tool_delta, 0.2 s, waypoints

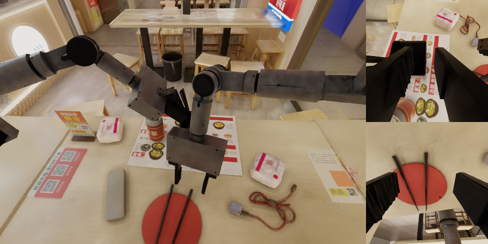R 13 486 223, -9 96 -25, 94 0 -35, 71. L -16 377 398, 69 72 3, 0 4 -100, 26. Base. Camera 579, -2 72 69, 100 2 0

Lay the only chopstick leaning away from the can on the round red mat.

done
